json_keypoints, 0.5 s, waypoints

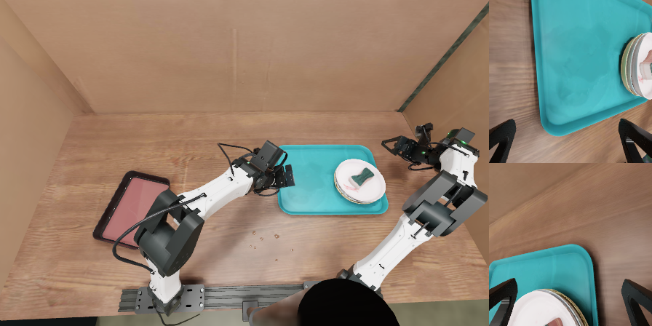R 469 -534 118, 66 37 -65, -5 -84 -54, 93. L 336 -97 124, 25 -52 -82, -4 -85 52, 93. Camera -1 37 847, 50 -2 -87, -3 -100 1
{"right": {"points": [389.4, -578.5, 195.3, 471.8, -486.1, 147.9, 466.2, -581.5, 87.2]}, "left": {"points": [306.5, -35.0, 222.0, 334.1, -145.1, 153.2, 338.6, -48.5, 93.9]}}

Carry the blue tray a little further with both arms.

{"right": {"points": [389.1, -578.0, 192.0, 470.9, -484.6, 144.7, 465.1, -580.7, 82.9]}, "left": {"points": [306.5, -34.3, 220.2, 333.5, -144.9, 151.5, 337.8, -47.6, 91.7]}}
